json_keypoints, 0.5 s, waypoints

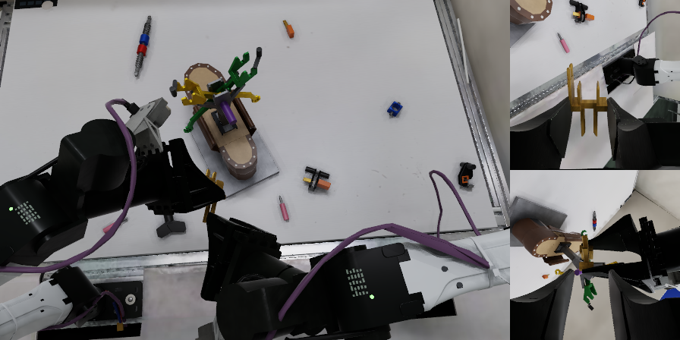R 80 18 262, 45 64 -63, 11 66 75, 38. L 141 39 238, 35 -73 -59, -22 -68 70, 39. Camera -30 -28 804, 33 -1 -94, -7 -100 -1
{"right": {"points": [25.8, -57.9, 336.9, 76.7, -0.7, 239.9, 83.1, 37.6, 283.5]}, "left": {"points": [99.5, 126.2, 308.7, 134.7, 19.1, 258.2, 147.8, 58.8, 217.2]}}

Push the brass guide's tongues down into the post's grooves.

{"right": {"points": [26.1, -57.1, 334.3, 77.5, -2.4, 236.1, 83.6, 37.5, 279.4]}, "left": {"points": [100.2, 126.5, 305.3, 139.1, 33.1, 239.9, 143.5, 46.8, 226.0]}}
